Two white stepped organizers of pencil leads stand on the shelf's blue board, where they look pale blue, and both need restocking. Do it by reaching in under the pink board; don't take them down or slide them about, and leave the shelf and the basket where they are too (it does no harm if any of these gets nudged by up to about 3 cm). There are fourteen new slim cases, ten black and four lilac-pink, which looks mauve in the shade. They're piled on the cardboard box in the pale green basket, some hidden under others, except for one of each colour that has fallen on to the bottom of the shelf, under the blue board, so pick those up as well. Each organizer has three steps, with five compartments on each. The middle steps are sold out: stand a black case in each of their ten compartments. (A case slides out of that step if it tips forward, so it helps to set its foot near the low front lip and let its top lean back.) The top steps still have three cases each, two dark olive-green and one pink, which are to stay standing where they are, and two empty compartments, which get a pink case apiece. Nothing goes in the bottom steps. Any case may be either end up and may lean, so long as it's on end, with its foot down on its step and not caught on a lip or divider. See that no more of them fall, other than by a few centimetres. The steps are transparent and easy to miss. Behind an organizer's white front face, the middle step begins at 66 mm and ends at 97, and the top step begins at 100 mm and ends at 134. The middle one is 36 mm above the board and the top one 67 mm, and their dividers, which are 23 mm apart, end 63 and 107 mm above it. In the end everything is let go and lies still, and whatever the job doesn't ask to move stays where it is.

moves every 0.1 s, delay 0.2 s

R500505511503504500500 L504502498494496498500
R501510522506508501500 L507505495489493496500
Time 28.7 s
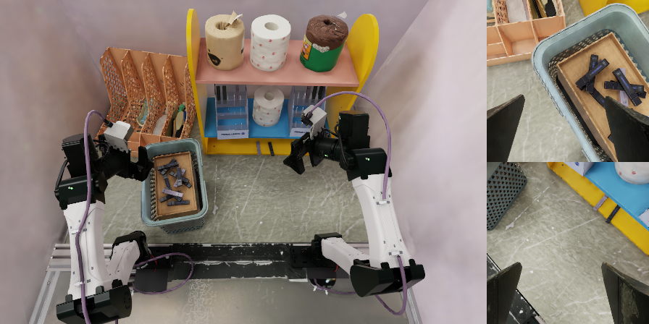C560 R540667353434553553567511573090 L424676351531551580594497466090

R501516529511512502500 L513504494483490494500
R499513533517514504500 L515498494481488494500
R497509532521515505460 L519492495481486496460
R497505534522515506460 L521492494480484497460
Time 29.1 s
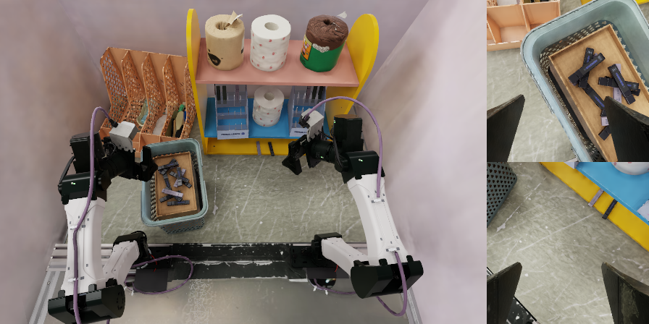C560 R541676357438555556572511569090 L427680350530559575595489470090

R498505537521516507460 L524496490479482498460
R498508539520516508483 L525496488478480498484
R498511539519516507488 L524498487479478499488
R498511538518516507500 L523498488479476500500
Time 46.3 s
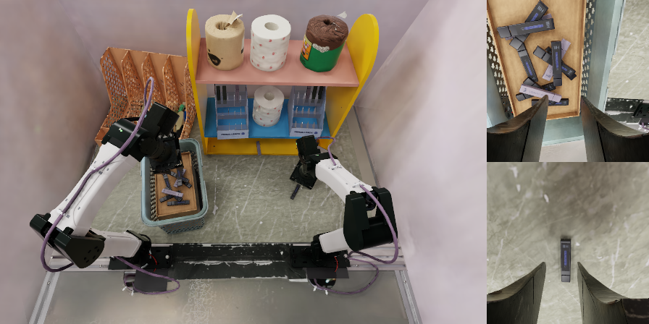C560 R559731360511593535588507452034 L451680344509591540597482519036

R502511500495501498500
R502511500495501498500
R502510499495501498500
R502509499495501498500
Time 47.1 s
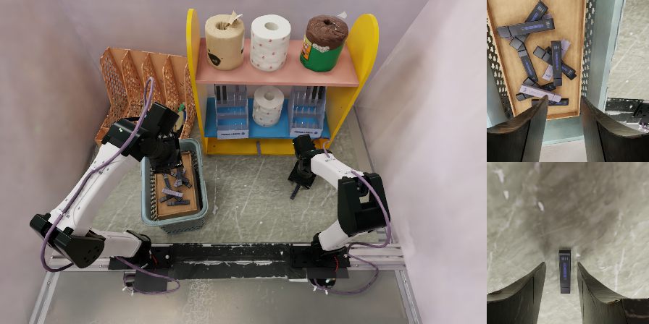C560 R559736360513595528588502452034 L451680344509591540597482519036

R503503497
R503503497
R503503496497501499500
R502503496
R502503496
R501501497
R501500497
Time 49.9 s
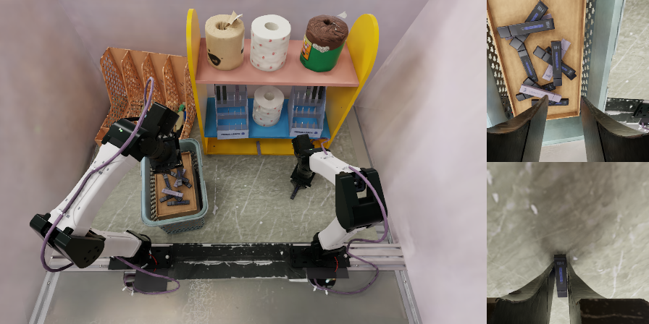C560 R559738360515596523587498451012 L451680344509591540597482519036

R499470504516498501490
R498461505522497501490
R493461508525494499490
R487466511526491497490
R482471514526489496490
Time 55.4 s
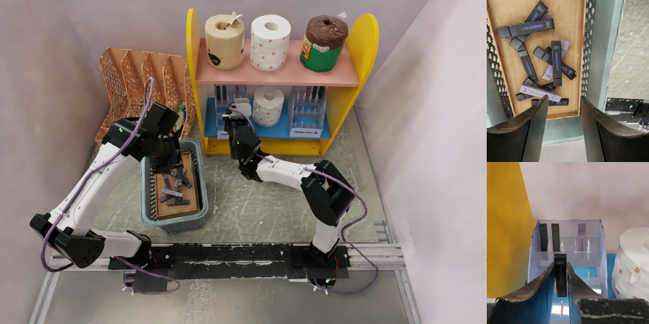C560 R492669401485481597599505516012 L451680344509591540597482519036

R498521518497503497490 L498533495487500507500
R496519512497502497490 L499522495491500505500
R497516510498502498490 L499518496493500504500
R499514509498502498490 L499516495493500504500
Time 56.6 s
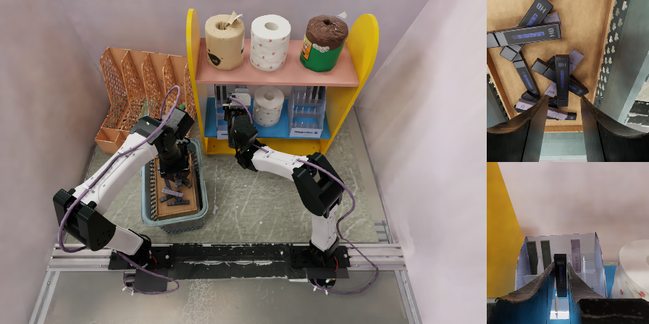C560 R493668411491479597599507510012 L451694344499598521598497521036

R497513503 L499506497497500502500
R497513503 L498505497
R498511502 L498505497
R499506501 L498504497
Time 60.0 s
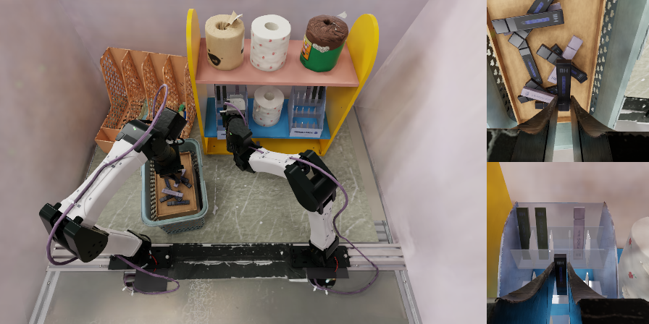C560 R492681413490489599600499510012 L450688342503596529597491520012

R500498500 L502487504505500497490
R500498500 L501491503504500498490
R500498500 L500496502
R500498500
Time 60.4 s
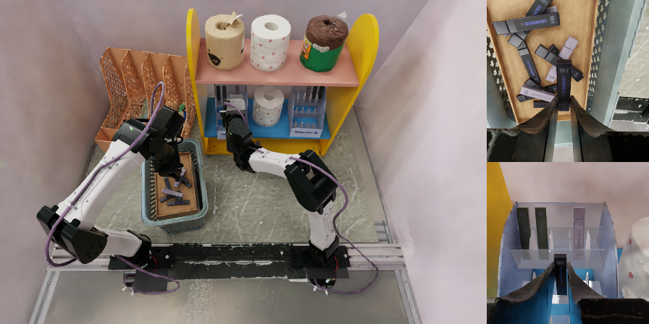C560 R492681413490489599600499510012 L451685343505594533597488520012

R500498500
R500498500
R500498500
R500498500
R500498500
R500498500
R500498500
hold
R500498500500500501514 L504497501503502496490
R500498500500500501507 L507493502506503492490
R500495500501500501506 L512491501510507486490
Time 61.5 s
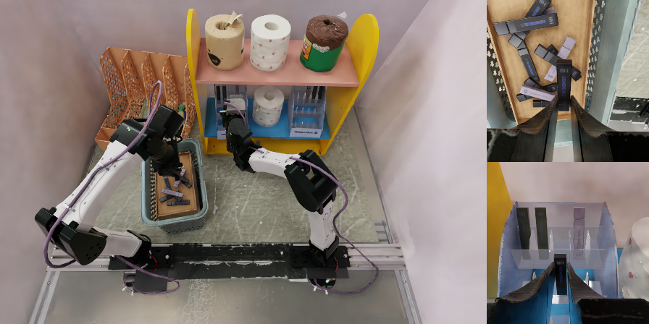C560 R492681413490489599600499510012 L451684343506594534597487520012

R500491499502500502500 L515491498513511482490
R501485491502499502500 L518493498514513479490
R502480482502498503500 L523493500515515478490
R502476469502495503500 L526494503515517479490
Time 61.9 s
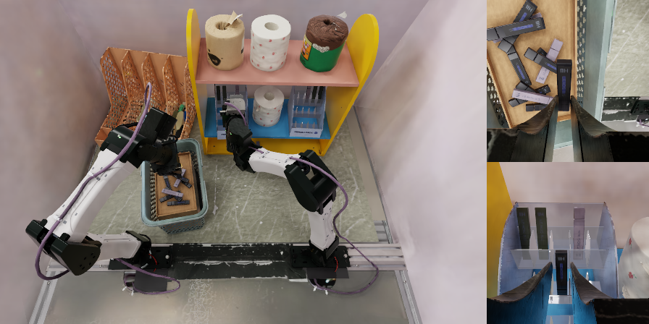C560 R492681413490488599600499510019 L453682343518588543596474514013

R502469458503493504500 L528494503514518480490
R499468462504493505500 L524495503511515485490
R499472460503489507500 L525494503512515485490
R500480459501485508500 L526493502513516484490
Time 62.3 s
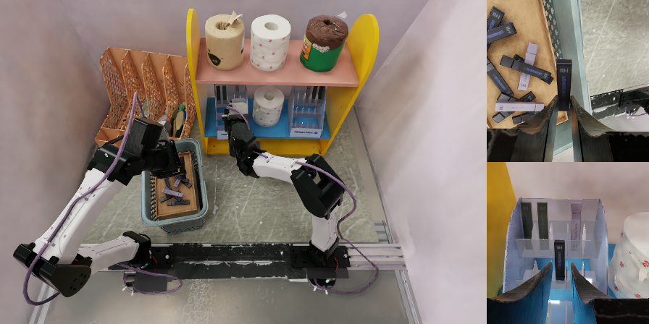C560 R493680407488489599599499512019 L457681343535578551591458501013

R501488464500486507500 L523495501511515486490
R500484464499482510500 L526492500512517485490
R500485465498479512500 L530490501514518483490
R502493460496475512527 L535491499515521481490
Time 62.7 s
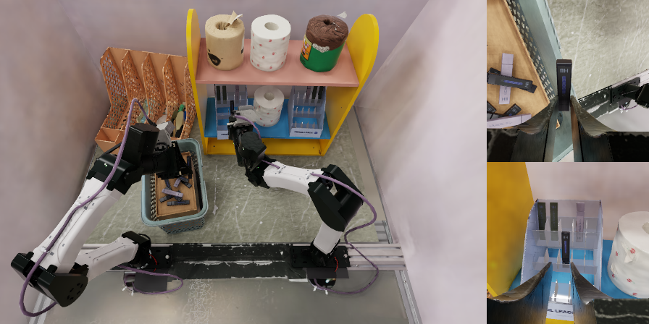C560 R495673395478486597597504523019 L462680343552567554584447485013

R503494457495472513527 L537489498515522480490
R506494456494472514520 L539484497516523478490
R507497454493472514500 L539482496516523477490
R502499464494479510500 L530484496513519482490
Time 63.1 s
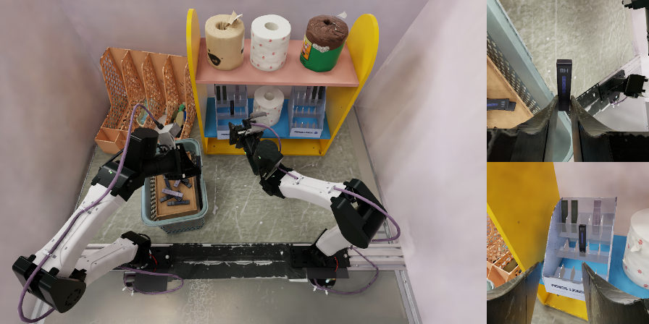C560 R497670384460484590589515542046 L470679344568552552572438469013

R503501463494480509500 L528481494512518482490
R505502461494480508500 L529480492512519481490
R507506465494483507500 L526487491509517484490
R510501461496482508500 L525488489508518484490
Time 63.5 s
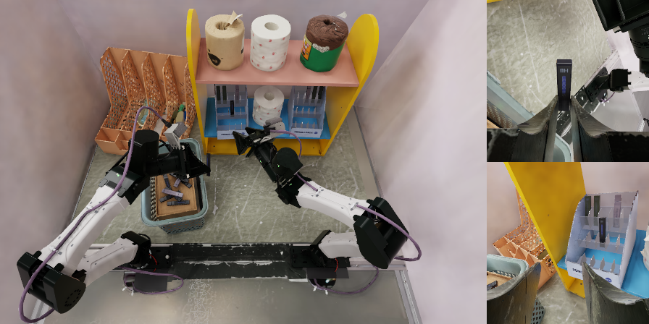C560 R500668373445482581577526558046 L477676344581535546556433452012

R509499458496481509500 L525486488509519483490
R509504461496483508500 L522487489508518485490
R510500458496482509500 L521488487508519485490
R509500456496480509500 L520486485510520485490
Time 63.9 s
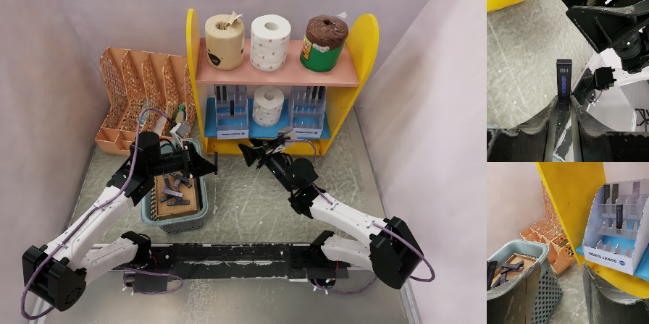C560 R504668363436479574567532567046 L483673344589522539542431441013

R508503462496482508500 L517488485509518487490
R507503459495479508500 L517491484509519488490
R505504458494477508500 L515492484509519488490
R504504465494480506500 L512496485508517491490
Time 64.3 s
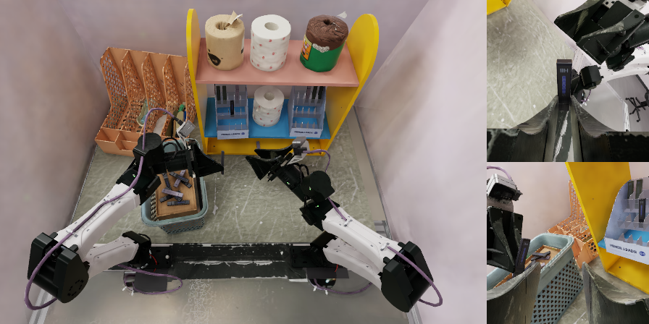C560 R510666350427471562550538577046 L488670343596506527524432431013

R503501465494479506500 L511498485508517491490
R501499467494479505500 L510497484510517492490
R501502472493481504500 L509498485509516493490
R496500483494486502500 L509501485508515494490
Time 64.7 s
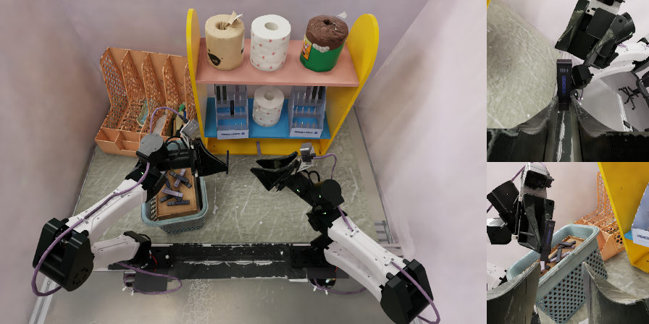C560 R512666340419468549533544583046 L492668342599496515509436424013

R492499493495491501500 L508501486508514495490
R490498501496495500500 L508503487507513496490
R491495505497497500500 L506504488506512497490
R493491503 L504503489504509498490
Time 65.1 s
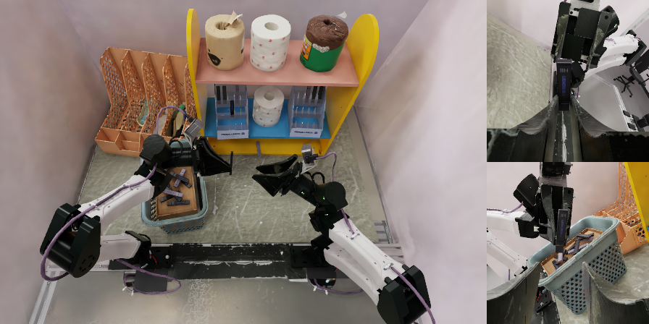C560 R512666336414468541523548585046 L495667340599489503496442419013

R496487500 L505503491503508499490
R498488498 L507503492502507499490
R498487498 L509505495502508500490
R498487498 L509505496501507500490
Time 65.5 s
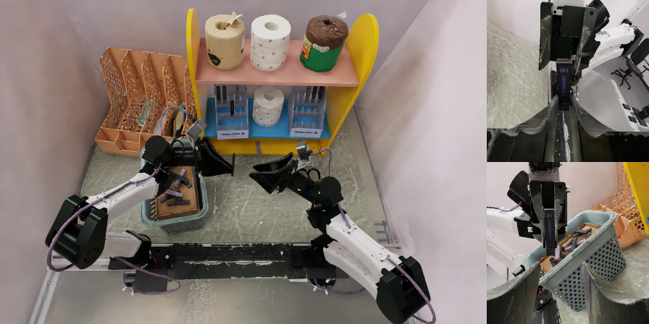C560 R511668338413472541523551583046 L496667339599487497490445417013

R498488498 L506501496502506500490
R499490498 L504498495502505500490
R499495499 L502497495502504500490
L502498495501504500490
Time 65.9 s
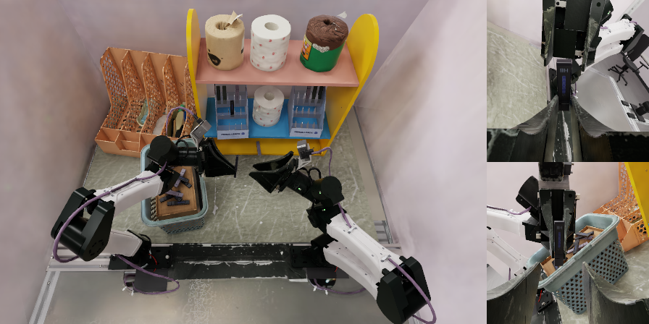C560 R510666338414470540522550584046 L498669339599487494487445417013

L502500495501503500490
L502500495501503500490
L502500496
L501501498
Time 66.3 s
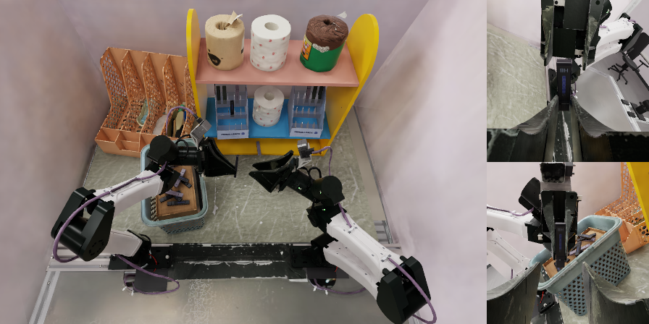C560 R510665338413470540521550584046 L498668339599486492486446417013

hold
hold
hold
hold
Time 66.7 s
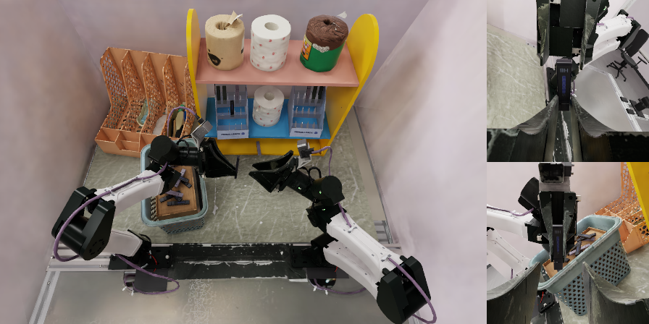C560 R510665338413470540521550584046 L499668338599487490484447417013

hold
R492497502499498499500
R485494504498497499500
R486493504498497499500
R486498507497498498500
R489500508497499498500
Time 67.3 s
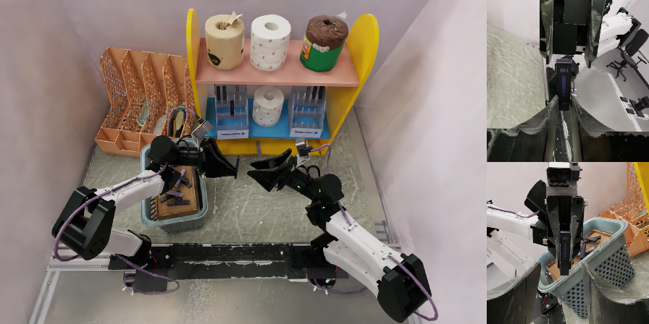C560 R508662337412469537518550585046 L499668338599487490484447417013

R489497506
R491498507498499499500
R492501507
R493501508498500499500
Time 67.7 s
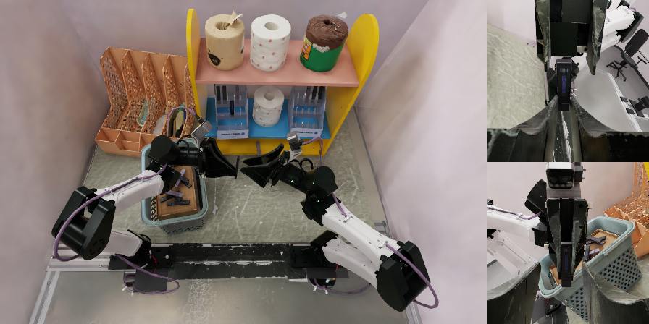C560 R503661339410471534515551584046 L499668338599487490484447417013

R493500506
R494499505499500499500
R495498504
R497499504
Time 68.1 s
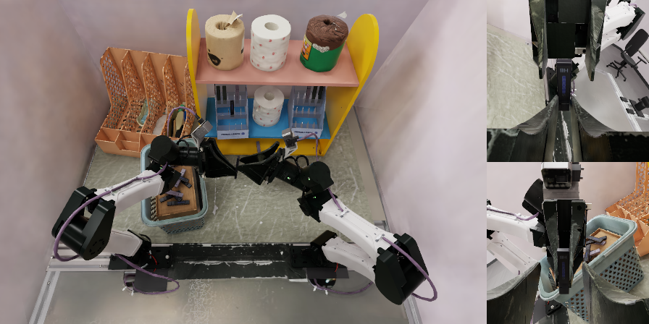C560 R501661340410473533515553584046 L499668338599487490484447417013

R498501503
R500504503
R500503503
R501504504
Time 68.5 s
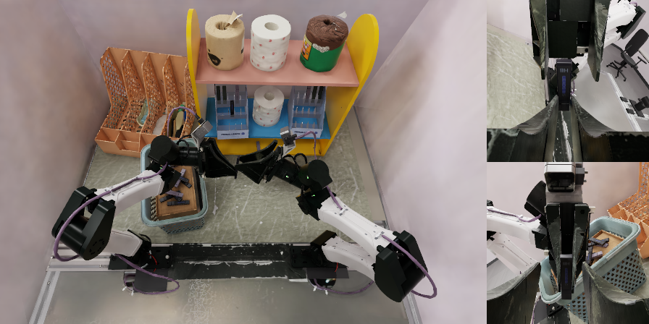C560 R500660340409472532514552584046 L499668338599487490484447417013

R500504504
R501503504
R501503504
R501503504
R500503503
R501502503
R500501502
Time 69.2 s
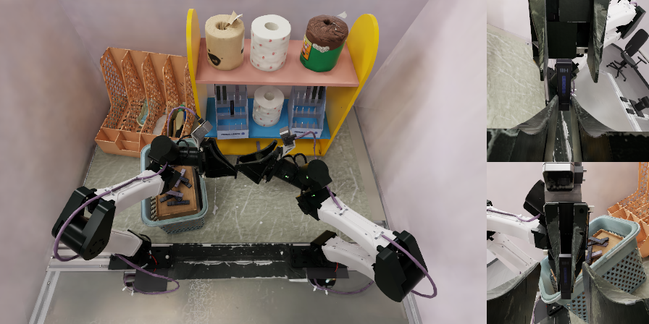C560 R500660340409473532514553584046 L499668338599487490484447417013

hold
hold
hold
hold
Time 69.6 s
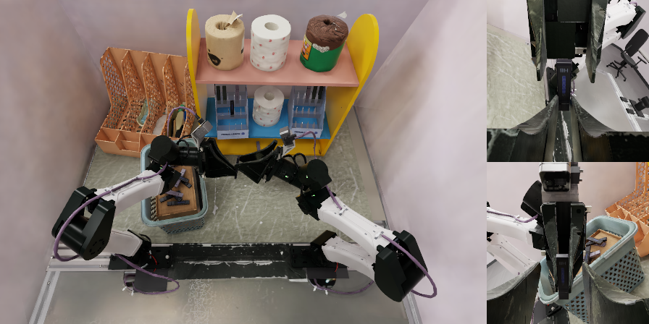C560 R500660341410473534515553583046 L499668338599487490484447417013

hold
R500500500500499500461
R500500499500499500461
R500500499500499500473
R500499498500499501495
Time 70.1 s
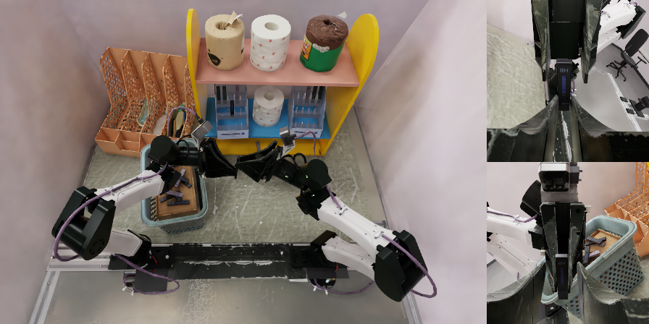C560 R500661341410474534516553583023 L499668338599487490484447417013

R500499498500499501495
R500498498500499501495
R500499498
R500499498
R500499498 L500500500500500500519
L500500500500500500519
L500500500499500500517
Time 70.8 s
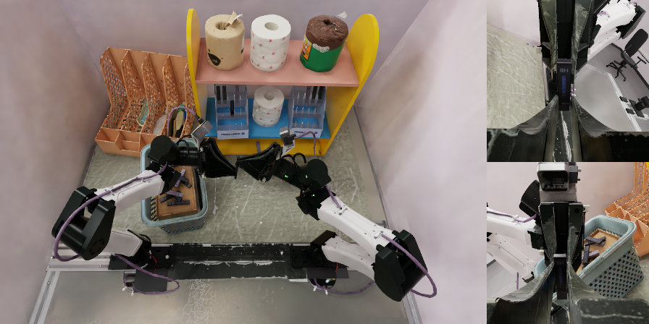C560 R499661341410474534516553583012 L499668338599487490484447417013

hold
R510505497501502500490 L491503502500497500500
R519508495502505500490 L481506504500493501500
R523511500505512499490 L472511505502489503500
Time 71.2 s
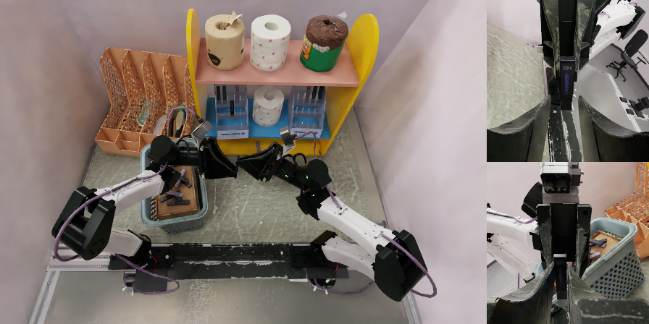C560 R500660341410473533515553584012 L499668338599486490484447417030

R523509507508519498490 L467513504505486505500
R514508520509524495490 L473513501509487507500
R508513531507528491490 L480516499510489510500
R503515539505530488490 L486520499509491512500
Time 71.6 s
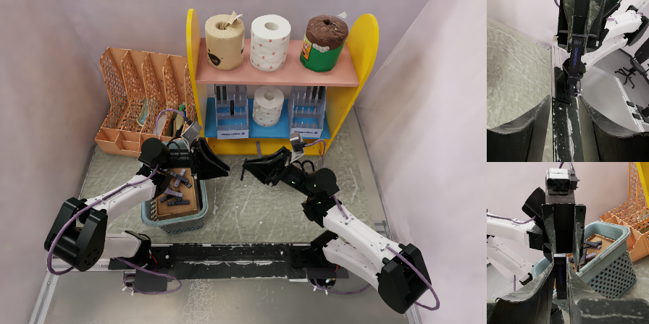C560 R505659339414468539521548586012 L491669339599488500494448415030

R503514545504532486490 L487524500508491513500
R503508551505533485490 L487523501509492514500
R504502553505533485490 L487519501510493515500
R503499554506532485490 L486515500512494515505
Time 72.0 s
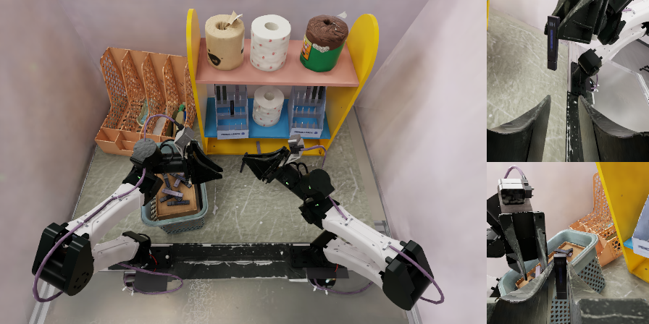C560 R504662347422472555543540581012 L487671338600496508506457410030

R502499554505532485490 L485511499513495516505
R502499553505531485490 L484511498513496517500
R503497552506531486490 L482511497512497518500
R505495550507532487490 L481512496512498519500
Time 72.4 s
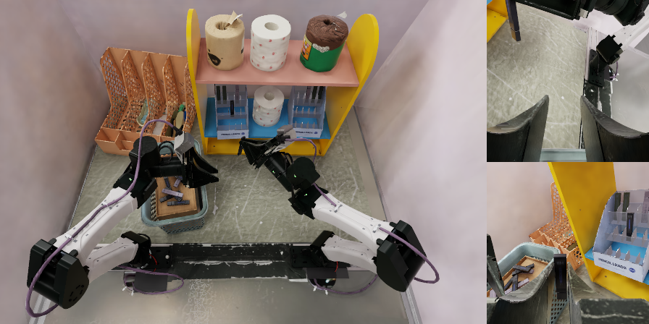C560 R502663362435478573567530568012 L484674338599508515517468407035

R506493547508532487490 L479513494512498520500
R506490543508531488490 L476513493512499522500
R508487539509531489490 L474512492512499523500
R509487535508532490490 L471511492512500525500
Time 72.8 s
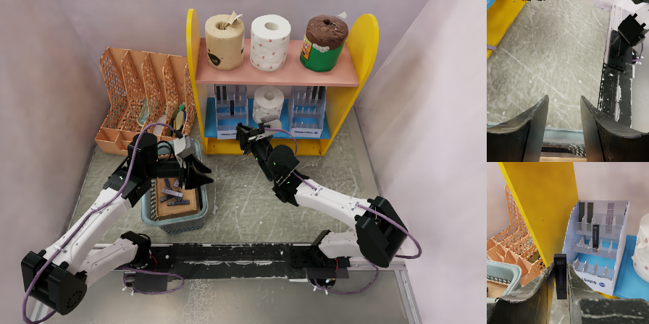C560 R499665377453482587585517549012 L480677338595523521526481405035

R510489532508532490490 L469511491512501526500
R511491528506533489490 L468510491512502527500
R512492526504533489490 L468509490511503527500
R513495524502533490490 L469509490510504527500
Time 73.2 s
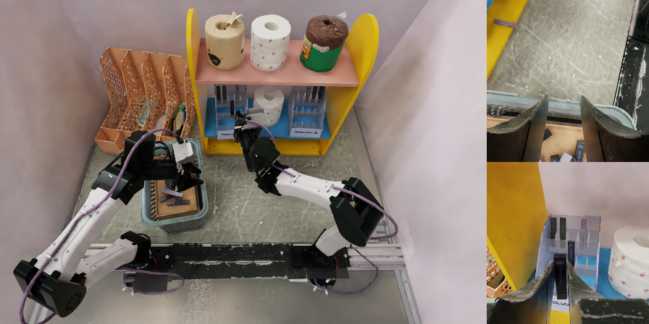C560 R498664387472480594595507529012 L473678338588539527531496405035

R512497523500532490490 L470508489509506527500
R510507526499525491490 L471508489508507527500
R507514527497518492490 L472507491507508527500
R507513519497511494490 L480507492504507520500
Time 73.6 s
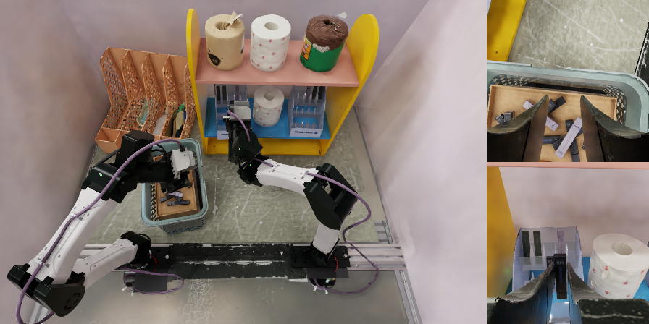C560 R498664397501477597600497498012 L464679336574559532529516406035

R507511517498508495490 L481506492503509520500
R508508517498506496490 L481505492503510521500
R506503513499505497490 L481502492503512523500
R504503509499504497490 L480502493503514524500
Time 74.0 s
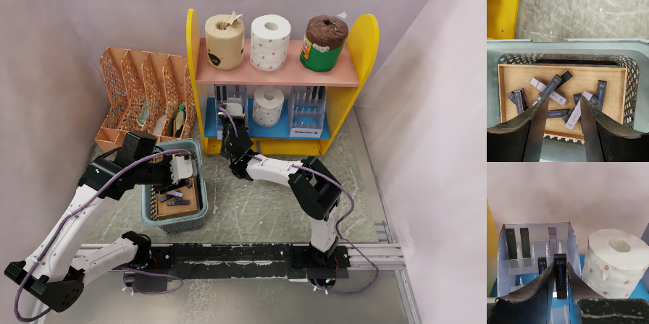C560 R498669403510479597599492489012 L457681335561573532519526405035

R503501504499503497490 L479503493502514525500
R503499502499502498490 L480503493501513523500
R503499502499502497490 L484503492500511518500
R503499502499502497490 L485502493499510515500
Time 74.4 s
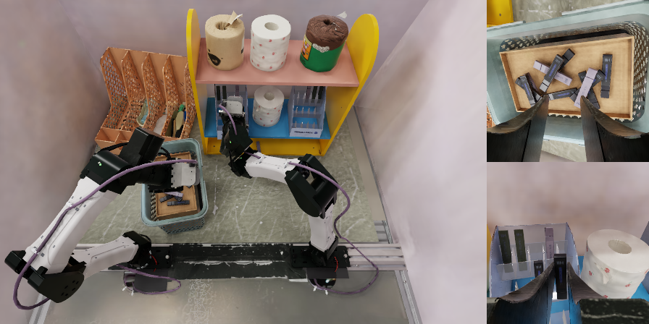C560 R499670405512479597599492486012 L453681334546584529503532405035

R503499502499502498490 L487501493499509514500
R502500502 L488501494499510513500
R501502501 L491501494499509511500
R500504501 L491501494498508509500
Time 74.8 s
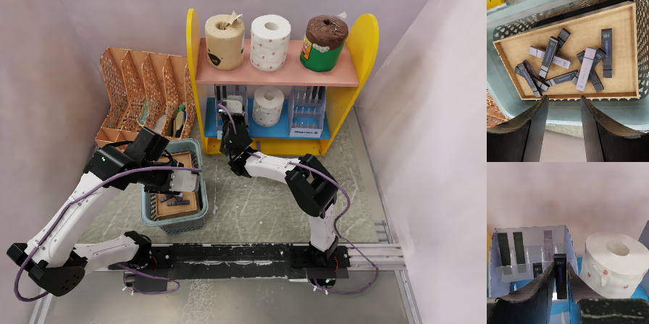C560 R499669406513478597599492485012 L448682333534590527491532406035

R500504501 L493500494497507508500
R499504501 L496500494497505505500
R499503500 L498500494497504503500
L500500494498504501500
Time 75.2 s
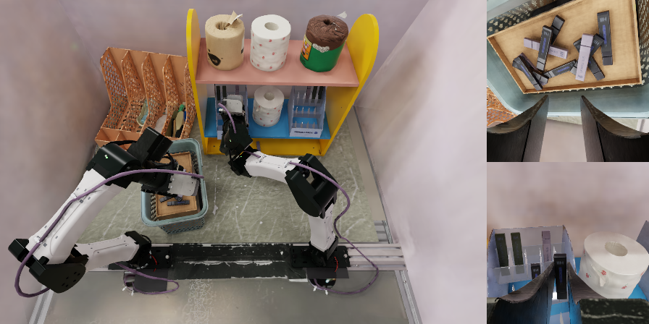C560 R499669406513479597598491484012 L446682333527593525483530406035

L501500495498503500500
L502500495498503500500
L502500495498503500500
L502500495498503500500
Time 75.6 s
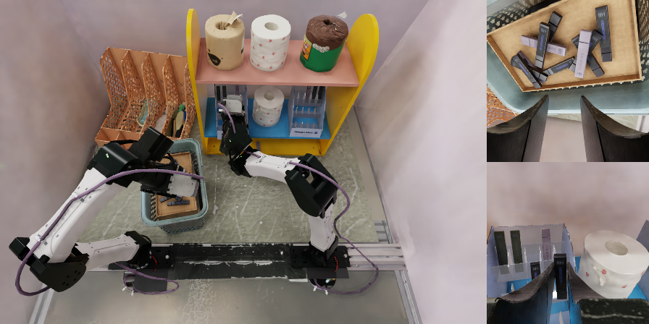C560 R499670406513479597598490484012 L445682333525594525482529406035

L502499497
L502500498
L502500498
L502501499
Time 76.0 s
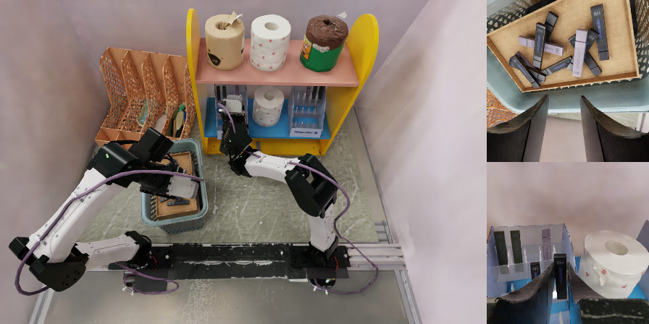C560 R499670406513479597598490484012 L445682332525594523480529406035

hold
hold
hold
hold
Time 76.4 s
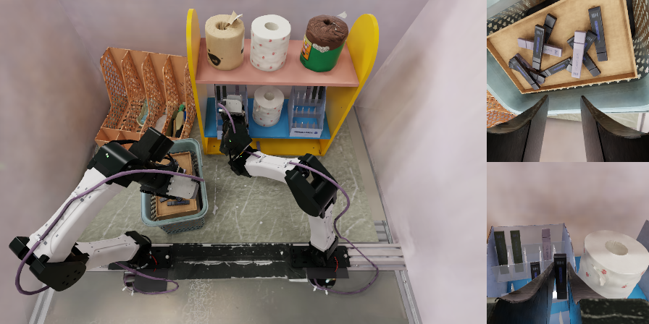C560 R499670406513479597598490484012 L445682331525594522479528406035

hold
R502500507500501500490 L500509500497500502500
R505500514500503501490 L500518499493500505500
R506502518500503501490 L500527499489500508500
R507503518500504500490 L499532498487500509500
R506504514 L498531497488500509500
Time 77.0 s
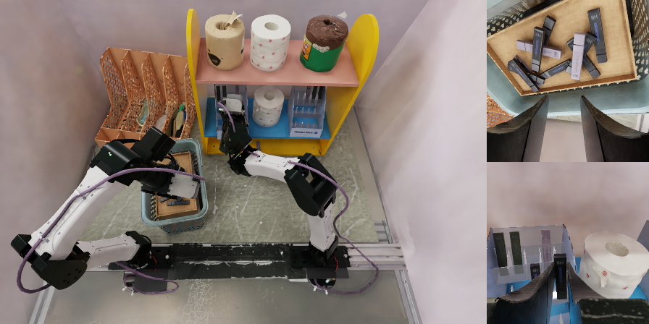C560 R499670407514479597598490484012 L446683332525595521479526406035

R503502511 L498527497489500508500
R502501509 L498522497491500507500
R502500508500501501490 L497520497492500506500
R502500507 L497519496493500505500
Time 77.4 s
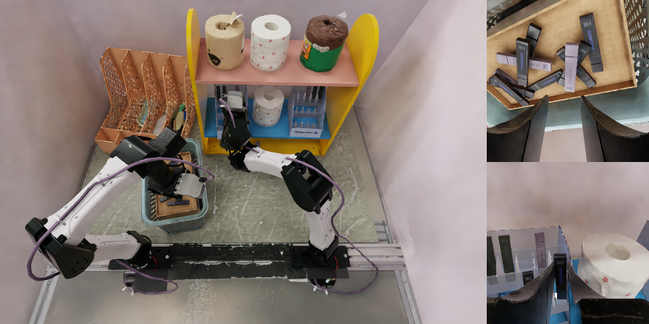C560 R501671411517479596598490481012 L446690332517598510477514404035

R501501507500501500490 L497517495493500505500
R501502507 L497516496493500505500
R501502507 L497515496494500505500
R502501506 L498513497495500504500
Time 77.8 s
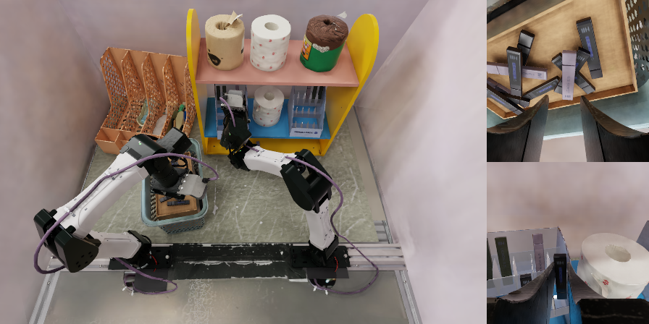C560 R502672413518480596597489480012 L446694332513599503477506403035

R502499504 L498510497496500503500
R501497503 L498508498497500502500
R500497503 L498507497497500502500
R500497503 L498506497
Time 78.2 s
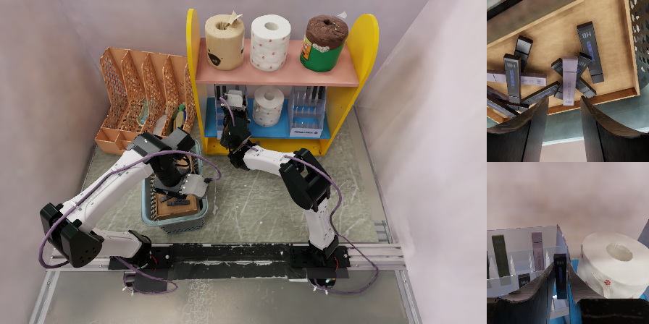C560 R502673414518480596597489479012 L447696333510599500477502403035

R500497502 L498506497
R500499502 L497506497
L497506497
L498505497
